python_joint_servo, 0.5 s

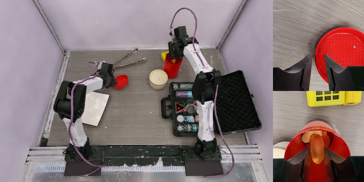R joints 10 133 127 -50 0 0, 551 -202 141, 56 11 -82, 18 -98 0, 23. L joints -17 110 64 -8 -12 -38, 434 187 40, 62 2 -78, 35 -90 25, 22. Camera -167 5 971, 50 2 -87, 0 -100 -3
right.servo_j([0.179, 2.319, 2.222, -0.865, 0.006, 0.001])
right.gripper.move(0.023)
left.servo_j([-0.294, 1.917, 1.125, -0.134, -0.202, -0.672])
left.gripper.move(0.022)

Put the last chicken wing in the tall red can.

right.servo_j([0.174, 2.337, 2.164, -0.789, -0.004, 0.000])
right.gripper.move(0.000)
left.servo_j([-0.292, 1.918, 1.090, -0.106, -0.198, -0.670])
